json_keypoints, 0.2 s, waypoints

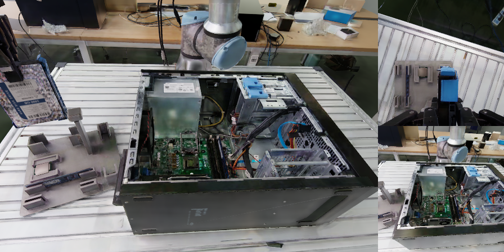R 386 -410 234, 3 0 -100, -95 -31 -3, 27. Camera 774 -112 468, -70 10 -71, 8 99 6
{"arm": {"points": [381.5, -409.2, 354.0, 407.8, -402.4, 234.8, 363.3, -416.9, 233.3]}}

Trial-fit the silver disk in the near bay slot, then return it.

{"arm": {"points": [379.3, -404.5, 306.7, 392.5, -401.2, 187.0, 373.5, -407.4, 186.4]}}
